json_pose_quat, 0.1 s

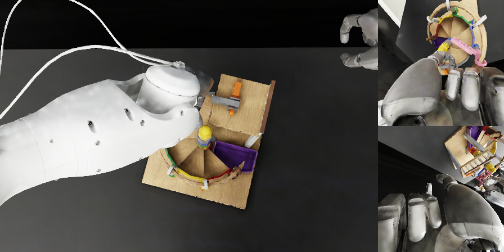R 583 -268 250, 2 26 -97, -100 6 0, 24, tips -48 -78 195, -44 -108 195, -26 -77 96, -8 -80 90, 10 -86 79. L 438 23 245, -34 -1 -94, 94 3 -34, 0, tips -40 92 185, -40 97 186, -25 79 99, -6 81 93, 14 87 84. Camera 260 33 1030, 20 0 -98, 2 -100 0
{"right": {"position": [0.583, -0.268, 0.250], "rotation": [0.097, -0.679, 0.722, 0.089], "gripper": 0.024, "thumb": [-0.048, -0.078, 0.195], "index": [-0.044, -0.108, 0.195], "middle": [-0.026, -0.077, 0.096], "ring": [-0.008, -0.080, 0.090], "little": [0.010, -0.086, 0.079]}, "left": {"position": [0.438, 0.023, 0.245], "rotation": [0.118, -0.687, -0.707, 0.124], "gripper": 0.000, "thumb": [-0.040, 0.092, 0.185], "index": [-0.040, 0.097, 0.186], "middle": [-0.025, 0.079, 0.099], "ring": [-0.006, 0.081, 0.093], "little": [0.014, 0.087, 0.084]}}

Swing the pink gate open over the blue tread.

{"right": {"position": [0.583, -0.269, 0.250], "rotation": [0.096, -0.679, 0.722, 0.090], "gripper": 0.026}, "left": {"position": [0.438, 0.023, 0.242], "rotation": [0.117, -0.687, -0.707, 0.125], "index": [-0.040, 0.096, 0.186]}}
